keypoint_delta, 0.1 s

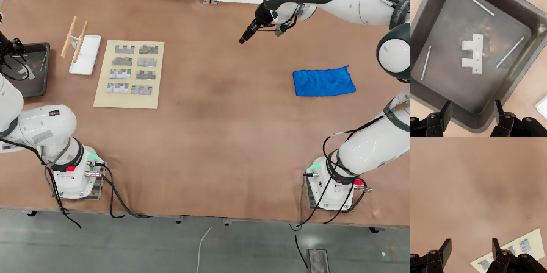R 178 831 786, -45 89 1, -45 -22 -87, 62. L -810 925 715, -3 100 -2, 76 4 65, 63. Camera 1067, 2 93 37, 100 -2 0

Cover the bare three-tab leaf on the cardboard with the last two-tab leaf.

R500500500502501504498499496 L486513498504497500508503509
